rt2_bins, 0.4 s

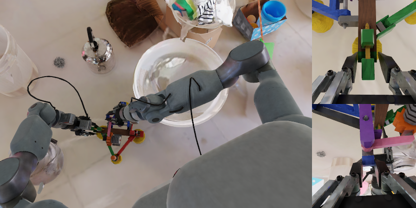R 433 154 237, 38 61 -69, -85 52 0, 20. L 440 240 102, -24 -44 -86, -85 52 -3, 36. Camera 110 68 1198, 28 -14 -95, -44 -90 0

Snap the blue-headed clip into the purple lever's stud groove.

0 128 128 127 128 128 128 255 129 130 132 128 128 128 154
